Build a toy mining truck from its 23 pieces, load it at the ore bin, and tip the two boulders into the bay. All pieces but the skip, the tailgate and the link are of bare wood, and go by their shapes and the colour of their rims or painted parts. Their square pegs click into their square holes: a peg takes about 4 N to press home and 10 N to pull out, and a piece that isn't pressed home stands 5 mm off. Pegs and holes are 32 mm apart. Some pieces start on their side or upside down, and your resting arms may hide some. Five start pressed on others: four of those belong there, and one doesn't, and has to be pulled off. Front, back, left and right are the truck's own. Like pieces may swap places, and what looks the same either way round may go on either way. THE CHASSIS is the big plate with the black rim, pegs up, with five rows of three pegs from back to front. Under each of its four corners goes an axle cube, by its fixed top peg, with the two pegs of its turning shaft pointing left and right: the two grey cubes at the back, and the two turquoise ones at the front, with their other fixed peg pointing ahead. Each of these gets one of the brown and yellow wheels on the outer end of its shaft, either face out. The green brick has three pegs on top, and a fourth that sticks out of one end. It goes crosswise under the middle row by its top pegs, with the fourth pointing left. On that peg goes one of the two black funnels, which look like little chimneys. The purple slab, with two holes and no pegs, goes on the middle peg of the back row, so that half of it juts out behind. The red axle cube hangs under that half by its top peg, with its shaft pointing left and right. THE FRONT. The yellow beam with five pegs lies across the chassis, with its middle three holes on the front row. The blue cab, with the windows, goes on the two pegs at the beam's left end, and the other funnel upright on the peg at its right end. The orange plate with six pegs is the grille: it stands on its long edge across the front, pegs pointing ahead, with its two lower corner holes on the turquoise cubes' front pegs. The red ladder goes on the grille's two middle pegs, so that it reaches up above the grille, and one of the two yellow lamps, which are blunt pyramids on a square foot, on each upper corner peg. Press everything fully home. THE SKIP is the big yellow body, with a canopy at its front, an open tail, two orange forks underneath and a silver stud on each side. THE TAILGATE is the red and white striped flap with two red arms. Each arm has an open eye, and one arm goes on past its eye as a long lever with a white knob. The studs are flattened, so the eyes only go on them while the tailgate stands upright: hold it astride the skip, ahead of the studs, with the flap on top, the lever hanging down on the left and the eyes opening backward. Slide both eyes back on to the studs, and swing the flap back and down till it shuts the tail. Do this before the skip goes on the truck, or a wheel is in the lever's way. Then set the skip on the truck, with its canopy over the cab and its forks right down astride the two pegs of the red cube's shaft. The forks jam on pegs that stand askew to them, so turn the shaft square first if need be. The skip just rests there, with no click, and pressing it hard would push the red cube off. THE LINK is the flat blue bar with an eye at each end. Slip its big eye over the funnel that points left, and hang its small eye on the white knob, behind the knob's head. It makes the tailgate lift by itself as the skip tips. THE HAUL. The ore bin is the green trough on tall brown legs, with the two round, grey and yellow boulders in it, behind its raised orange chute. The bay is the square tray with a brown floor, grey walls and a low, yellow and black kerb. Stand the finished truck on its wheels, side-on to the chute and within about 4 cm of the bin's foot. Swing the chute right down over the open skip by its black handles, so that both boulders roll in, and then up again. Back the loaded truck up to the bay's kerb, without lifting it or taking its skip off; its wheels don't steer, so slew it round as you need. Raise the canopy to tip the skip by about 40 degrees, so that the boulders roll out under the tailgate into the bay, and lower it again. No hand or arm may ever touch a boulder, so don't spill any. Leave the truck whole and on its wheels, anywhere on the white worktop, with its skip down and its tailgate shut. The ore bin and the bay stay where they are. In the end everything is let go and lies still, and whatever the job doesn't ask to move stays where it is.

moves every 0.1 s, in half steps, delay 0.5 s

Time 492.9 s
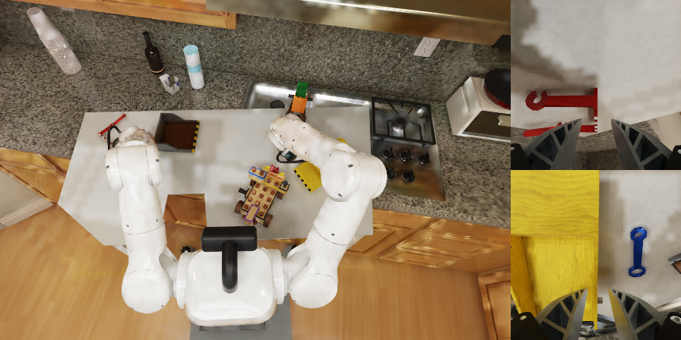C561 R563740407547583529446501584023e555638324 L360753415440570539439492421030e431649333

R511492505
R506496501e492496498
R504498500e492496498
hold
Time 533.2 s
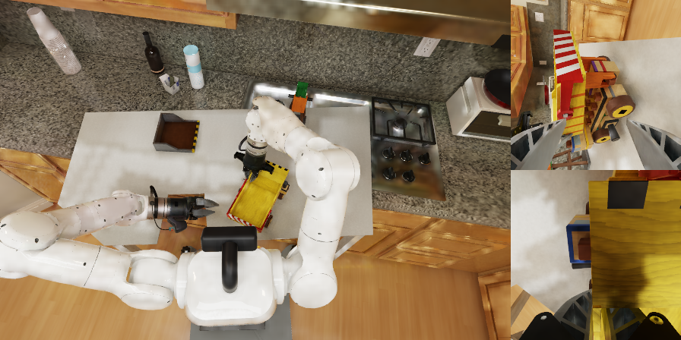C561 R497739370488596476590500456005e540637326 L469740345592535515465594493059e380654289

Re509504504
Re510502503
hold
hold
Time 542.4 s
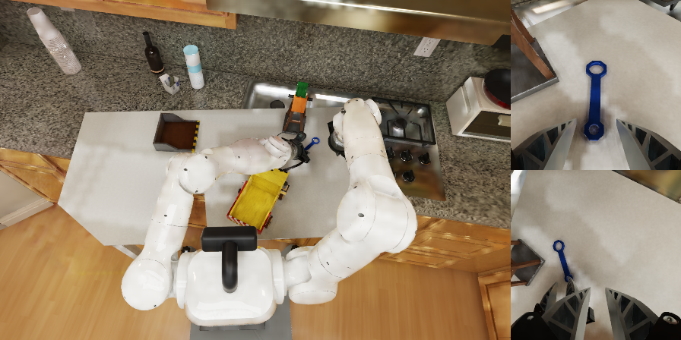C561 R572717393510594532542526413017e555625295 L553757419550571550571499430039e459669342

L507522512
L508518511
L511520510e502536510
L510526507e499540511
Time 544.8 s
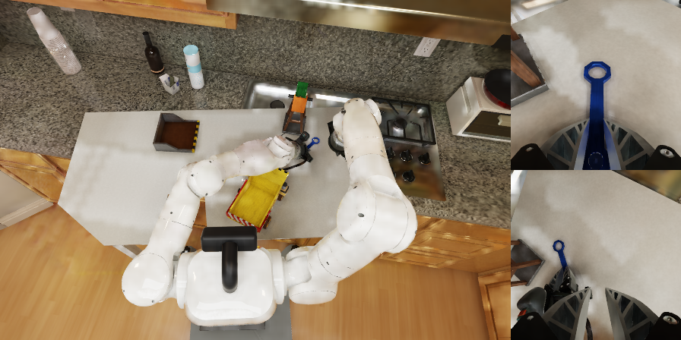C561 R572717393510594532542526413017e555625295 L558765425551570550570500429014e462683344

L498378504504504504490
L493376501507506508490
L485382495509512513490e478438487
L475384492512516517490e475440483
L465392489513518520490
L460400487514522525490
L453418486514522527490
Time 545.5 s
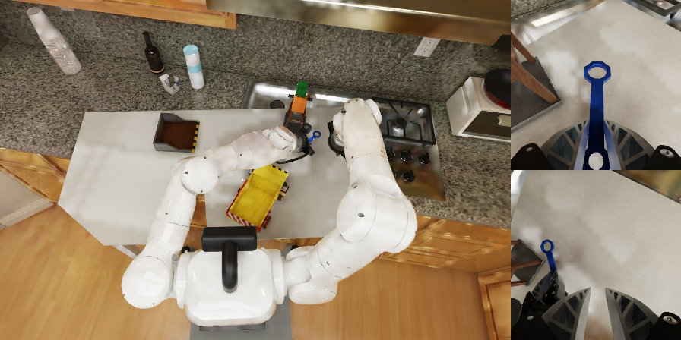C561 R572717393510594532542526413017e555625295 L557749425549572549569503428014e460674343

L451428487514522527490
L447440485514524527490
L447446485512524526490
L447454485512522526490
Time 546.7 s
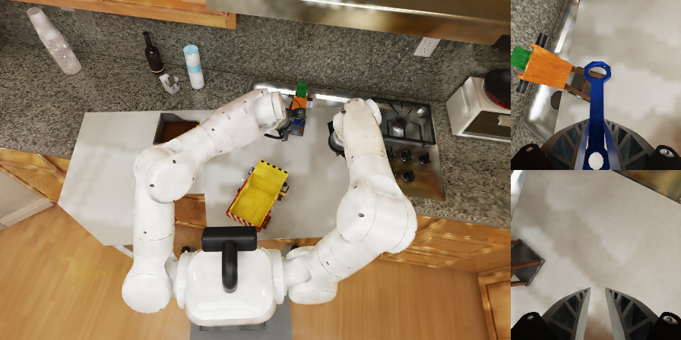C561 R572717393510594532542526413017e555625295 L529708416530582548515545412014e450641325

L445476484505526527490
L446482482503526526490
L447484485506526525490
L448490483503528526490
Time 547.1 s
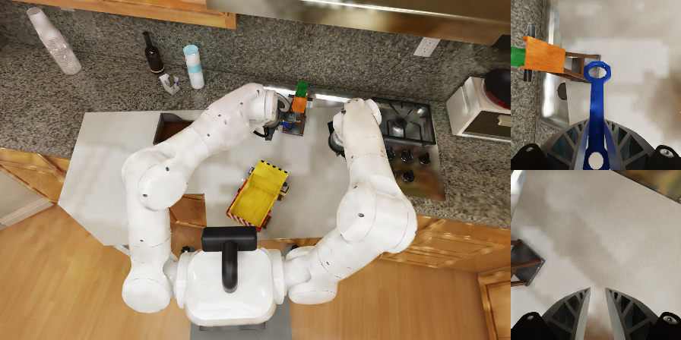C561 R572717393510594532542526413017e555625295 L517703412523585547489550414014e448636319

L449496482500528527490
L448502483501526525490
L448508483501526525490
L449524482500528527490
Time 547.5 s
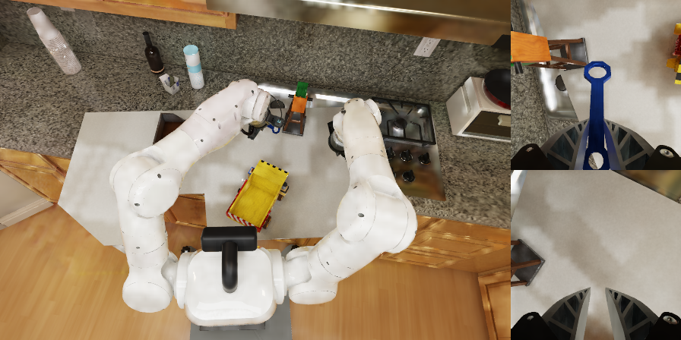C561 R572717393510594532542526413017e555625295 L506700409516587546463548420014e445632314

L451536482498528526490
L461552485498524521490
L470562489498520517490
L475562488497518514490
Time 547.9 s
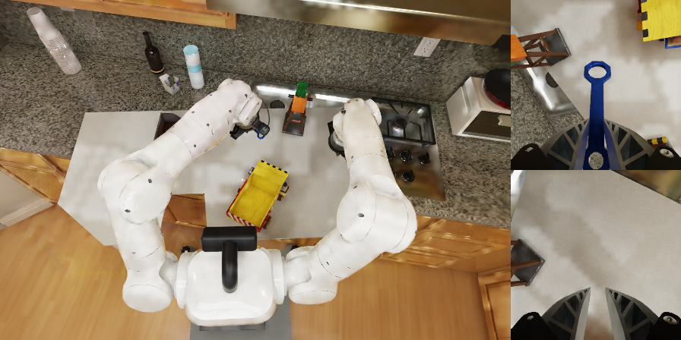C561 R572717393510594532542526413017e555625295 L495700406508589544440540430014e442630310

L484564492497512510490
L492572494497508505490
L494576495497506505490
L496546496
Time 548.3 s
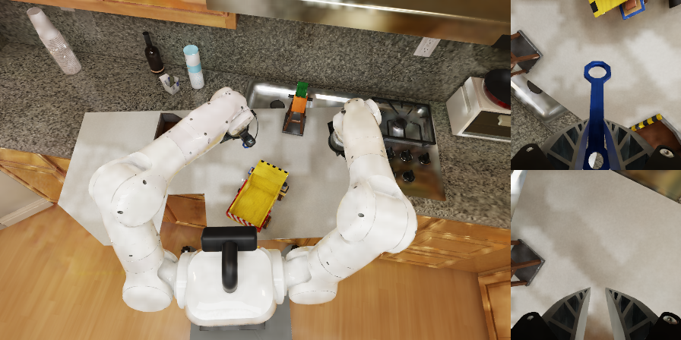C561 R572717393510594532542526413017e555625295 L486708403500590543423528443014e439629308

L499520493496516504490
L504504493494532504490
L503506490490536502490e463508513
L502508487490536502490e463510515
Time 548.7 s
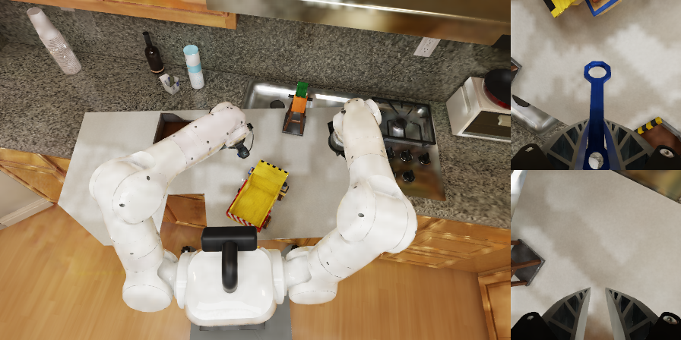C561 R572717393510594532542526413017e555625295 L483721402498590543417522449014e438629310

L506508487491536500490
L506506487493536501490
L504508488494538499490
L504508488494538499490
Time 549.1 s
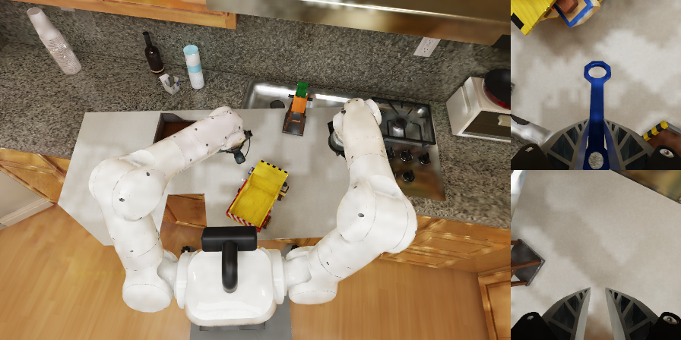C561 R572717393510594532542526413017e555625295 L482726401501592539409518462014e437631312

L504508487494536499490
L507506486495538497490
L504506487496538496490
L504508487496536496490
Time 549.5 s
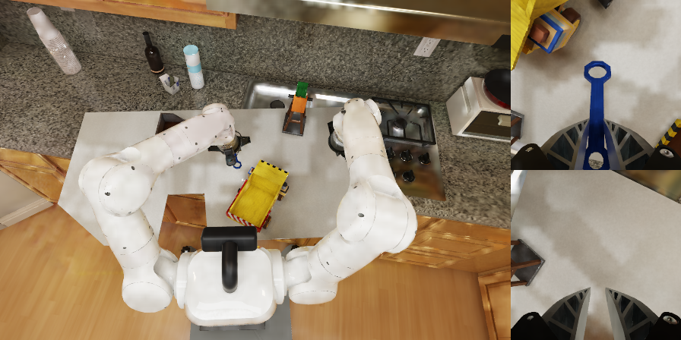C561 R572717393510594532542526413017e555625295 L482728398509594532402514486014e430633314

L506508487497538496490
L506506487498538495490
L507506486499536493490
L507506486499536493490
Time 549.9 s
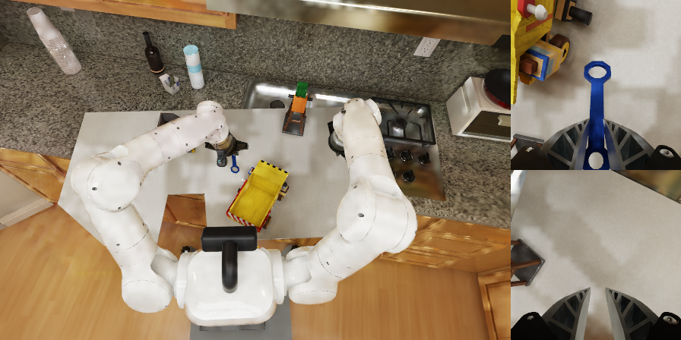C561 R572717393510594532542526413017e555625295 L482730395517595524402515513014e423636317

L508506484499538493490
L507506486500538491490
L503506486500536491490
L497508487501534494490
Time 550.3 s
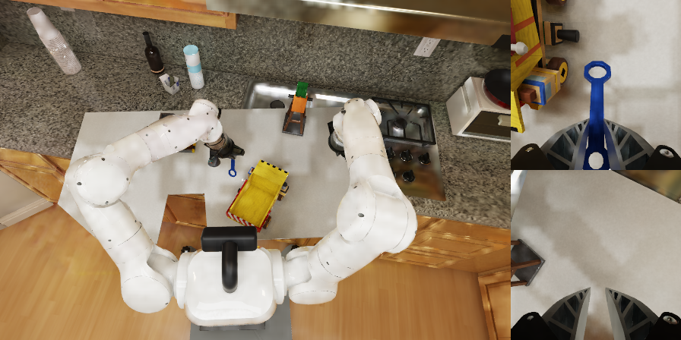C561 R572717393510594532542526413017e555625295 L482733392525595517409517539014e414642321

L502506487500534491490e484522510
L504506487501536489490
L501506489504534488490
L504506488504534487490e504500502
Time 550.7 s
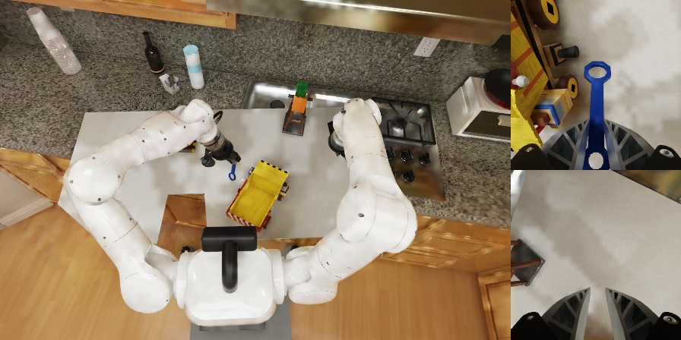C561 R572717393510594532542526413017e555625295 L483734389534594509425521563014e408648324

L504506487504534487490e512490499
L494506490506534492490
L495506491508534488490
L501508489507534486490
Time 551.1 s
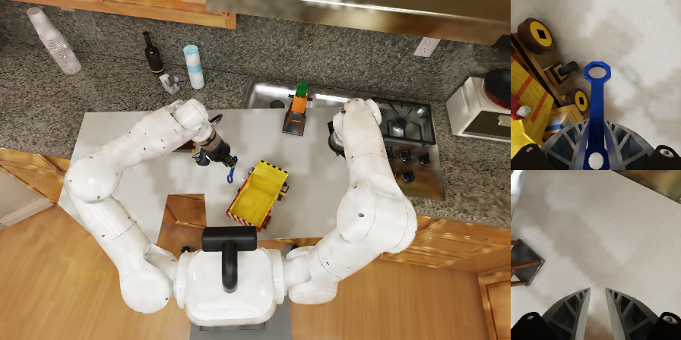C561 R572717393510594532542526413017e555625295 L482737386540592500445523580014e406652326

L499510488507532486490
L500508491507532486490
L500506491507532486490
L500506491508532484490
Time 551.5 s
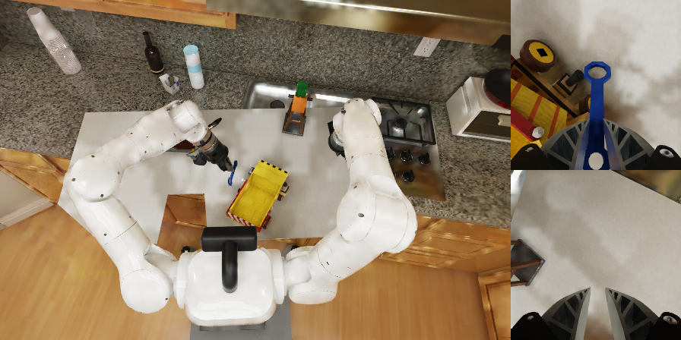C561 R572717393510594532542526413017e555625295 L483738383547588492471524593014e406653326

L500506491509532482490
L500506491509530482490
L499502497505516489490
L501502498508516488490
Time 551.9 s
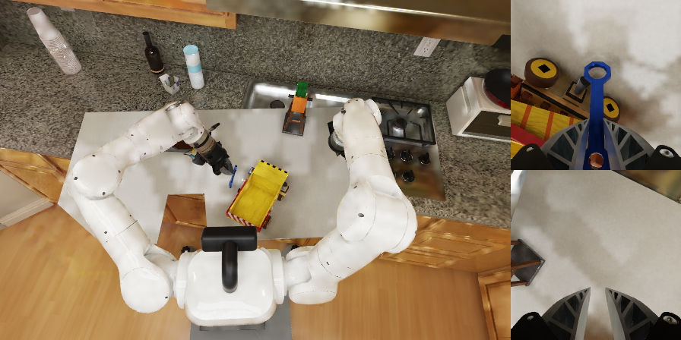C561 R572717393510594532542526413017e555625295 L483740380553583484497521598014e404657328

L501504494511526483490
L500506491510530480490
L501506494512528481490e503518513
L500502500508514488490e504506506
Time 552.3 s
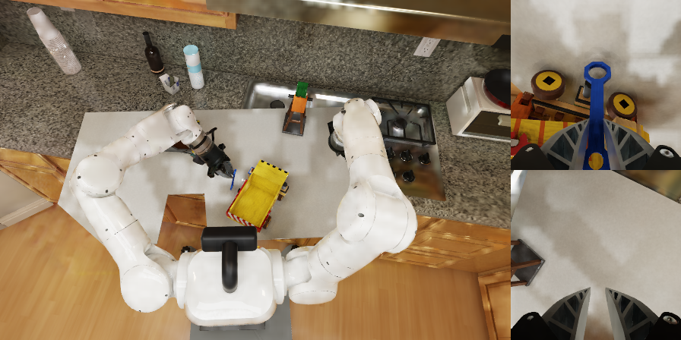C561 R572717393510594532542526413017e555625295 L483742377558578476520514597014e403661331

hold
hold
L503496504
L503496504
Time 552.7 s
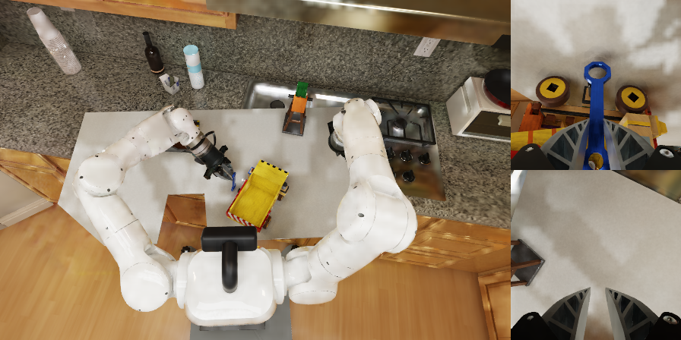C561 R572717393510594532542526413017e555625295 L483743375561573471537506593014e402665332

hold
hold
hold
L504500496500502500490
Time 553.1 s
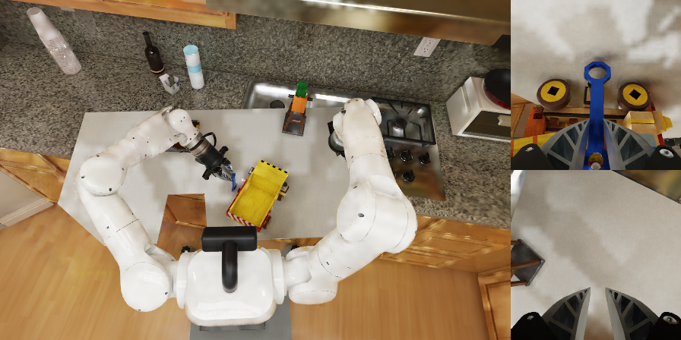C561 R572717393510594532542526413017e555625295 L483743375563571469543501590014e402666333

L509500491500504500490
L509498491
L509498491498504499490
L512498490
L509500491500504500490
L503502495
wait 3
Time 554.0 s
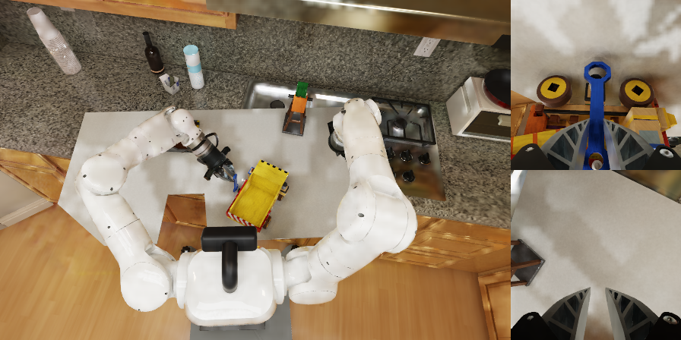C561 R572717393510594532542526413017e555625295 L485743374563571468545501589013e403666333

L508502493
L515504487
L518502486
L516496490
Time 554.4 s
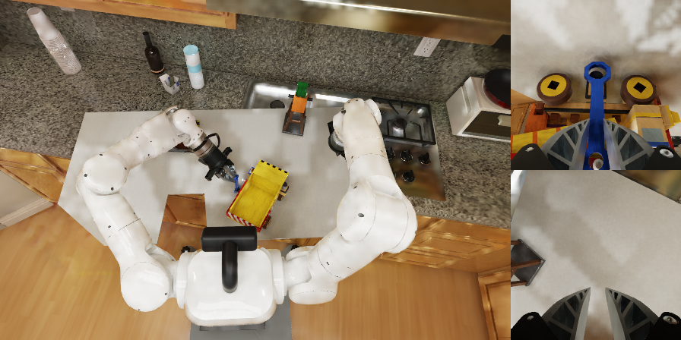C561 R572717393510594532542526413017e555625295 L486742373562571467546501589013e404665334

L515496492
L512496493
L512498495
L512498495
L512498493
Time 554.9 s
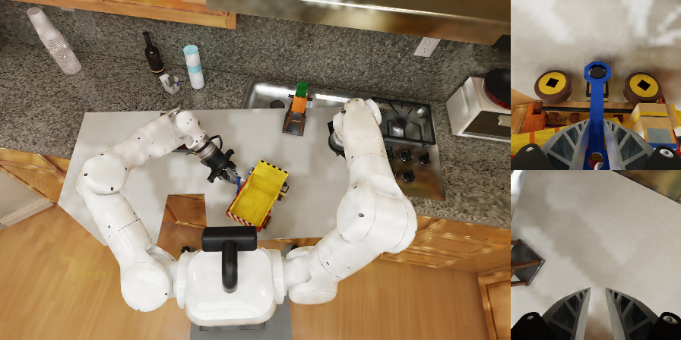C561 R572717393510594532542526413017e555625295 L488743371562571467546501589013e404665334

L513498491
L513498491
L512498493
L511498492
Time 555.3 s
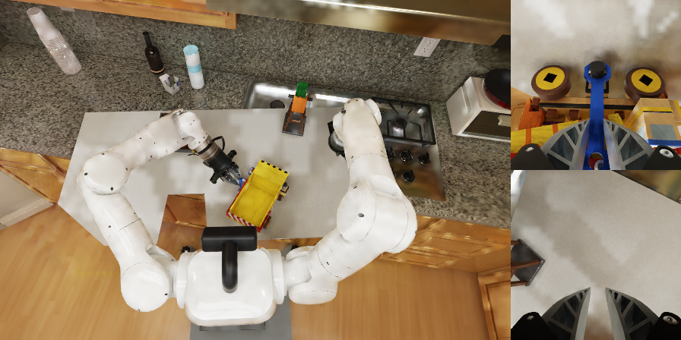C561 R572717393510594532542526413017e555625295 L490743370562571467546501589013e405664334

L506498492
L504498496
L504498496
L504498497
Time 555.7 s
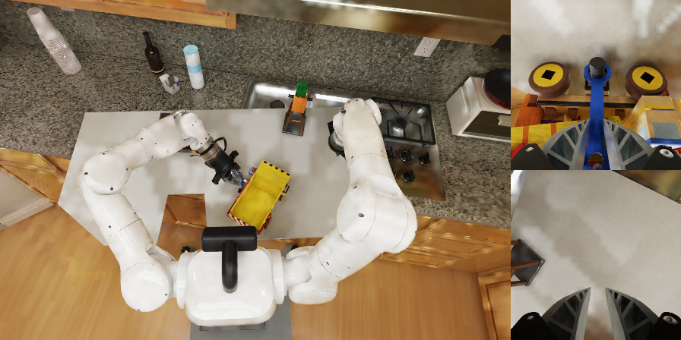C561 R572717393510594532542526413017e555625295 L492743369562571467546501589013e405664334

L504498497
L504498497
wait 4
L494500504
L488500507
L484500510
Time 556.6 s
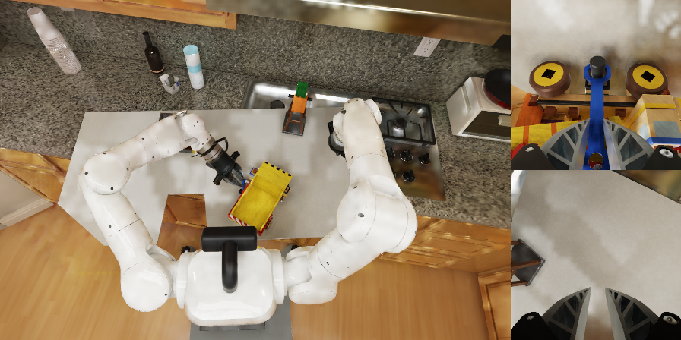C561 R572717393510594532542526413017e555625295 L493743369562571467546501589013e405664334

L483502512
L480504513
L478504514
L483504512
L488502510
L490502506
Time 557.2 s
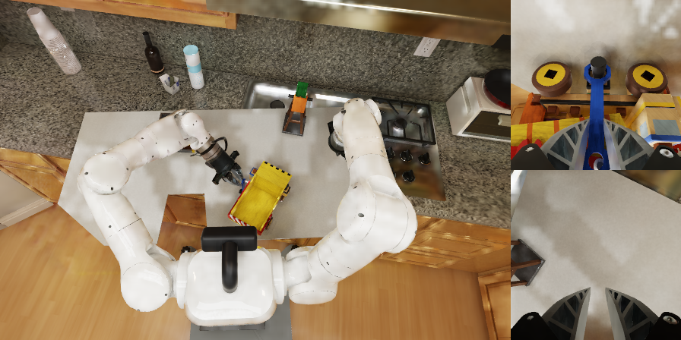C561 R572717393510594532542526413017e555625295 L492742369562571466547501588013e405664334

L492502507
L493504505
L493504505
L496502504
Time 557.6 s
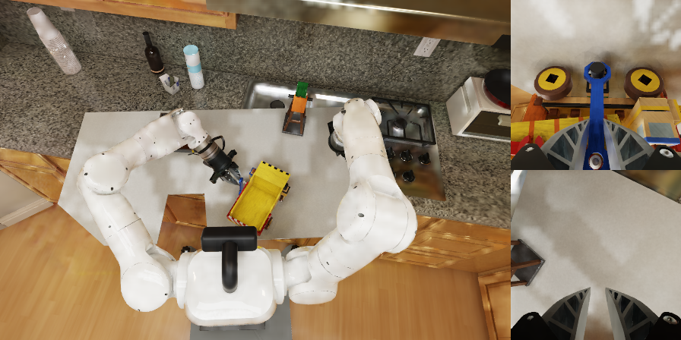C561 R572717393510594532542526413017e555625295 L490742370562571466547501588013e405665334

L496502503
hold
hold
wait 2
L495502502
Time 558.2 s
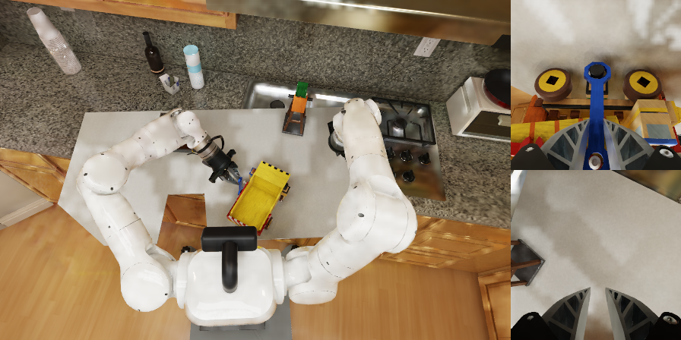C561 R572717393510594532542526413017e555625295 L489742370562571467546501589013e404665334

L488502505500498500490
L486502506501498503490
L491502505
hold
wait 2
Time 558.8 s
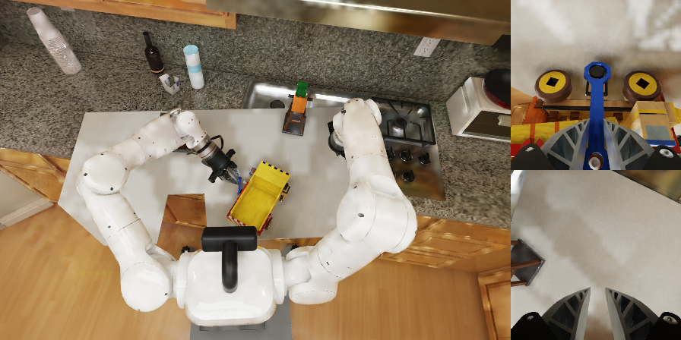C561 R572717393510594532542526413017e555625295 L488743371562571467546501589013e404665333

hold
L509498495
L518496491
L521496488
